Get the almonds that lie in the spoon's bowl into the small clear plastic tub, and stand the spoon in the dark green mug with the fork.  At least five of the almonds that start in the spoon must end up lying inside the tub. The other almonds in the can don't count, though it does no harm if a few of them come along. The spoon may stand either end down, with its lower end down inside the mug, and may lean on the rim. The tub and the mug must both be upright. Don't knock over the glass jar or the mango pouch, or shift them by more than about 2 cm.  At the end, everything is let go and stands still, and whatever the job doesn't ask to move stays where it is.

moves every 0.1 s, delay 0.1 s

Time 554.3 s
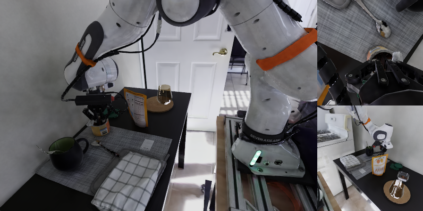C533 R423623402495599488401493485013e513494358

R500500499494500498500
R500500499494500498500
R500500499494500498500
R500500499493499498500
R500500499493499498500
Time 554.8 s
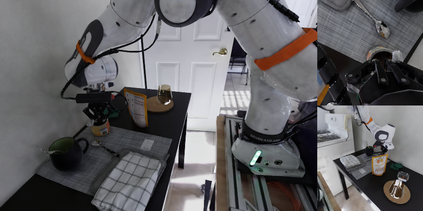C533 R423623402495598482401493486013e513495361

R500500499493500498500
R500500499494500498500
R499501499494500497500
R499501499494499497500
R499501499494499498500
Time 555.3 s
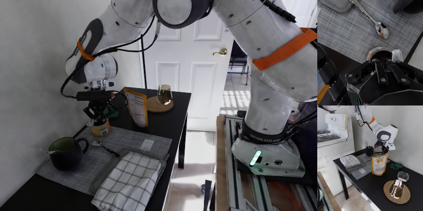C533 R423623402496597476401493487013e512496364

R500501499494499498500
R500501499495500498500
R500501499496500498500
R500501499497500498500
R500500498
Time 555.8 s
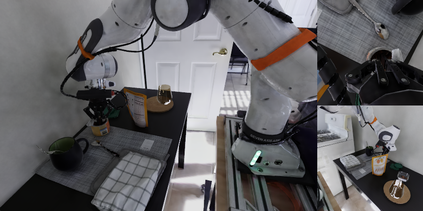C533 R423623402497596471401493487013e511497366

R500500498
hold
hold
hold
hold
